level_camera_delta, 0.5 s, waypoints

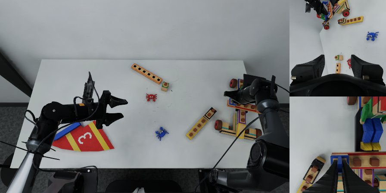R 419 748 336, 7 97 25, 97 -1 -23, 5. L -76 602 234, 81 52 29, -29 77 -58, 53. Camera 884, 1 91 42, 100 -1 0

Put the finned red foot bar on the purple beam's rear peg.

R500502500502501500495 L500500500500500500499
